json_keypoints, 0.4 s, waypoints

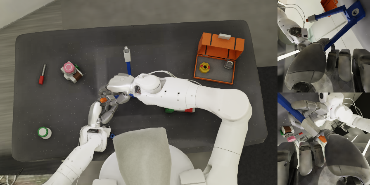R 390 135 205, -30 55 -78, -84 -53 -5, 14, tips -45 -86 192, -42 -104 191, -23 -77 97, -4 -81 91, 15 -88 82. L 416 96 125, 50 -86 -8, 86 51 -2, 15, tips -41 85 194, -40 108 193, -21 75 100, -1 76 94, 18 83 84. Camera 75 26 1538, 24 -2 -97, -10 -100 0
{"right": {"points": [426.4, 69.9, 298.7, 404.2, 144.5, 205.8, 375.8, 126.5, 204.3], "thumb": [-45.0, -86.0, 192.3], "index": [-41.5, -104.2, 190.8], "middle": [-23.1, -77.5, 96.9], "ring": [-3.6, -80.6, 90.8], "little": [15.4, -87.6, 81.9]}, "left": {"points": [355.5, 199.6, 134.9, 430.8, 105.1, 124.4, 400.7, 87.5, 125.2], "thumb": [-41.2, 85.1, 194.2], "index": [-40.0, 107.9, 193.3], "middle": [-20.5, 75.3, 100.5], "ring": [-1.0, 76.0, 94.3], "little": [18.2, 82.8, 84.4]}}

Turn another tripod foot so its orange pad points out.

{"right": {"points": [427.5, 67.2, 293.9, 413.4, 144.8, 199.9, 369.9, 117.8, 198.1], "thumb": [-48.0, -79.4, 195.3], "index": [-44.4, -112.5, 194.2]}, "left": {"points": [355.1, 200.0, 134.7, 424.8, 102.4, 124.3, 407.6, 92.1, 124.7], "middle": [-20.6, 75.3, 100.4]}}
